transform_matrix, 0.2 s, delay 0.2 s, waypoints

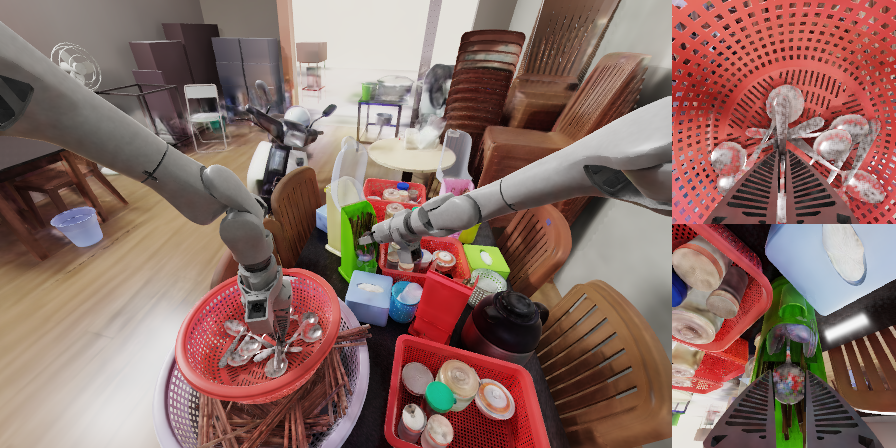R 748 -72 190, 61 40 -68, -56 83 -1, 41. L 426 164 148, 1 -5 -100, -14 99 -5, 7. Base. Camera 53 25 746, 81 1 -58, 1 -100 1
right matrix: -0.559 -0.557 0.614 0.748 -0.385 0.830 0.403 -0.072 -0.734 -0.011 -0.679 0.190; gripper: 0.041
left matrix: -0.991 -0.135 0.011 0.426 -0.136 0.990 -0.050 0.164 -0.004 -0.051 -0.999 0.148; gripper: 0.007
base: 0.000 0.000 0.000

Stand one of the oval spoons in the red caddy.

right matrix: -0.558 -0.554 0.617 0.744 -0.385 0.832 0.399 -0.070 -0.735 -0.015 -0.678 0.190; gripper: 0.055
left matrix: -0.991 -0.135 0.007 0.426 -0.135 0.990 -0.047 0.164 -0.001 -0.048 -0.999 0.168; gripper: 0.000
base: 0.000 0.000 0.001
